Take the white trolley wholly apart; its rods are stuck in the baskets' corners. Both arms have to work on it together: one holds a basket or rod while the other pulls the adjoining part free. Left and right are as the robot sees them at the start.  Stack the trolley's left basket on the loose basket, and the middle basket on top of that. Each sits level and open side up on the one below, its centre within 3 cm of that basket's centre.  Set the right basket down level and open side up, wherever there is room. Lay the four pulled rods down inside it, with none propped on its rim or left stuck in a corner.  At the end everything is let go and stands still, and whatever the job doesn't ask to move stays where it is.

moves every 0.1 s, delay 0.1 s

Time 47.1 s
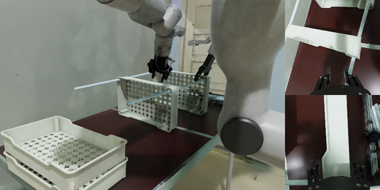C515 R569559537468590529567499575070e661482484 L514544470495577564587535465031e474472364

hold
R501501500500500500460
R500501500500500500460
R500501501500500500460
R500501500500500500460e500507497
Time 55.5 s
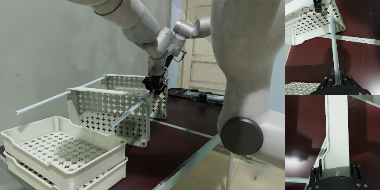C515 R516558521458590510524500597056e623489520 L509561471496577564587533464011e475475367

L497500500
L498500500
hold
hold
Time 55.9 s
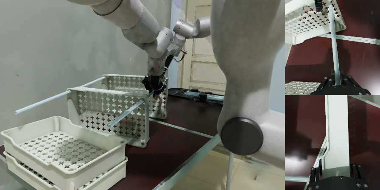C515 R516558521458590511524500597056e623488520 L509561471496577564587534465011e475475367

hold
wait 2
R500499499500500500516 L500499500500500500522
R500498499500500500515 L500498500500500500522
R500493500500500500513 L502493499501500500517
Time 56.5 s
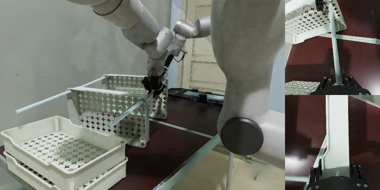C515 R516558521459590510523500597067e623487520 L507560471495577564587535465029e475475367

R500487502 L507488499
R498482503e499484504 L510486499
R498482503e499484504 L510486499
R497482504 L510486498
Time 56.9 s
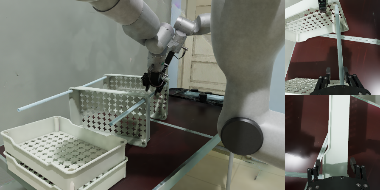C515 R517554520459591510523500597070e623484521 L508556470494577564587535466032e475473366

R498483502 L510486498
R498482502 L510486498
R498488503 L508492499
R497494503 L507497500
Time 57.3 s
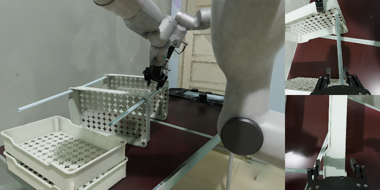C515 R517549520459591510523500597069e623481521 L509551470494576564587535466032e475471365

R498497502 L506500499
R498498501 L506500499
R498498501 L506500499
R498498501 L506500499
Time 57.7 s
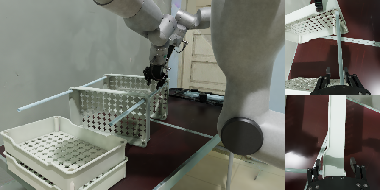C515 R517548521459591511523499597070e623481522 L510551470494576564587535466032e475471365

R498498501 L505500500
L504500500
L503500500
L502500500
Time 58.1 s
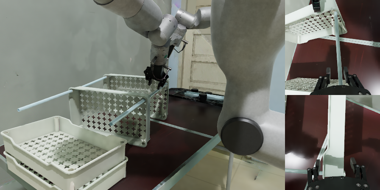C515 R516547521459590511523499597070e623481522 L510551469495576564587535466032e475471365

hold
hold
R497500502500500501500e499503500
R488499508501501504500e496511500
R476498515502502507500e492520499
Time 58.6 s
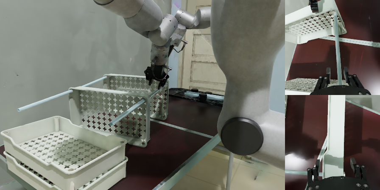C515 R515547522457590511524499597070e622482521 L511551469495576564587535466032e475471365

R466497520501503510500e487528498
R457495523501504512500e481534497
R452495524502504513500e476538495
R448496521502503514500e471540492
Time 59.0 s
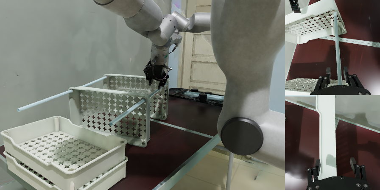C515 R501545532445582517529499596070e616493520 L511551469495576564587534466032e475471365

R447498517501502513500e466539490
R447500511501502511500e462536488
R448501506502501509500e459532486
R451501499501500508500e460527485
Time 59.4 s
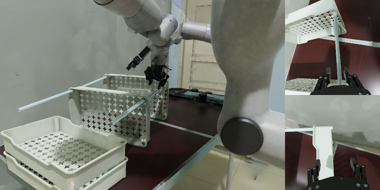C515 R477545541432569524532500595070e601509515 L511551469495576564587534465032e475471365

R456501494501499506500e463521485
R462502491501498504500e468516486
R471501490501498503500e475511489
R482501493e485506493
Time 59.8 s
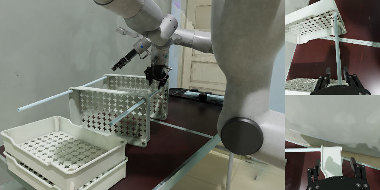C515 R462545539427564524531500595070e589516511 L511551469495576564587534465032e475471365

R493501496e494502497
R498501499
hold
hold
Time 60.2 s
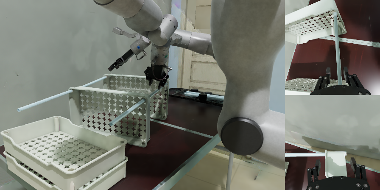C515 R460545538427564524531500595070e587517509 L511551469495576564587534465032e475471365

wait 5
L495499506500500501500e500500503
L484497518502500503500e501503507
L479497521503499505500e501504508
L488499511502499503500e501502505
L496500503
